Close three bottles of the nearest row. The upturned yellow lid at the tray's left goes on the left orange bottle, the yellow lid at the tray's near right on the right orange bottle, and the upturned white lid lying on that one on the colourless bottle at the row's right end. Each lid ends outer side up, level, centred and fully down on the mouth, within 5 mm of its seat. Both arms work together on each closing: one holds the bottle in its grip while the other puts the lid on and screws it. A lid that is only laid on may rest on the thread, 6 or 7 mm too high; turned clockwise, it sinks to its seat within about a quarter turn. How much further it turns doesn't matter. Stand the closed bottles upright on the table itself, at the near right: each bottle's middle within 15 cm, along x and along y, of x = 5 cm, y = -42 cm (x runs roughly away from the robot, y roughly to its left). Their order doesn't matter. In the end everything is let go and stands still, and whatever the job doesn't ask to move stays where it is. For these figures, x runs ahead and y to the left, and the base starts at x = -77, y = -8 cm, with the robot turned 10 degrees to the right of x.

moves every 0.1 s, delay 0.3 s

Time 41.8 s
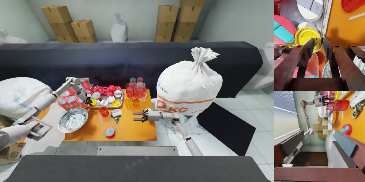C547 R483656332400501502501600500077e587656247 L380696389514599503515501401025e350616301 E500547

hold
hold
L500504498
L500506496
L501504498499500500476
L501502500499500500476
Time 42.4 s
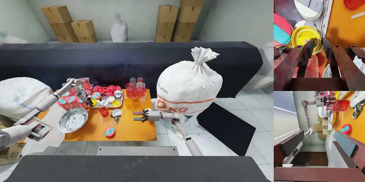C547 R483656332400501502501600500077e587656247 L380699389514599502515500401025e351617301 E500547

L500501500500500500487
hold
hold
hold
hold
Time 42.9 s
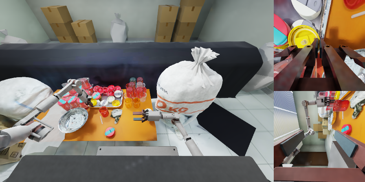C547 R483656332400501502501600500077e587656247 L380700388514599502515500401004e351617301 E500547

hold
L500498500
L500496500
L500496500499500500498
L500495500497500500498
L500495500496500499498
L501495501495500499498
L502497498497500499498
L503499496
L504498493
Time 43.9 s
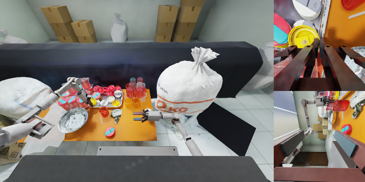C547 R483656332400501502501600500077e587656247 L379697388514599496515494401004e352616303 E500547

L504497492
L503492493
L502487495
L507481493501500497498
L513476490501500494498
